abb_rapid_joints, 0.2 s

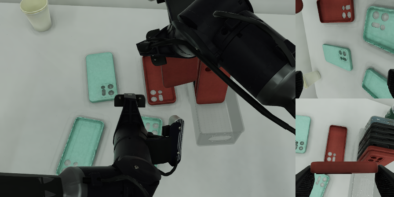R joints 43 100 -97 -21 65 27, 373 -57 280, 56 8 -82, 30 -95 11, 72. L joints -70 107 -64 62 60 -22, 286 28 133, 74 13 -66, -66 -4 -75, 98. Camera 20 -28 691, 50 4 -86, 8 -100 0
T_ROB_R: MoveAbsJ [42.7,100.4,-97.1,-20.7,64.6,27.5], vmax, fine, tool0;
T_ROB_R: g_MoveTo 72.0;
T_ROB_L: MoveAbsJ [-69.6,106.7,-63.6,62.0,59.5,-22.4], vmax, fine, tool0;
T_ROB_L: g_MoveTo 98.3;

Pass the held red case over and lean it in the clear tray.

T_ROB_R: MoveAbsJ [37.2,97.6,-94.9,-16.1,64.4,23.1], vmax, fine, tool0;
T_ROB_R: g_MoveTo 61.4;
T_ROB_L: MoveAbsJ [-66.5,107.3,-63.5,64.4,55.5,-43.1], vmax, fine, tool0;
T_ROB_L: g_MoveTo 99.4;
